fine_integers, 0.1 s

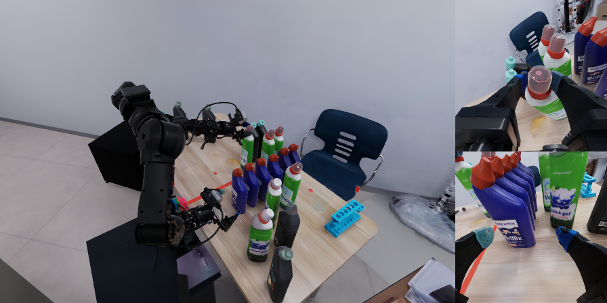R 198 -185 127, 99 5 -15, 2 -98 -18, 93. L 444 23 256, 95 -12 -28, -23 -89 -40, 31. Camera -120 -639 784, 44 66 -60, 83 -55 0
19810,-18496,12667,-22679,1507,-19436,9284,44360,2293,25605,-22851,6528,-17670,3098

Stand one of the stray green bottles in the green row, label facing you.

19803,-18467,12669,-22680,1499,-19436,9380,45109,-2009,26412,-22432,6698,-18069,0
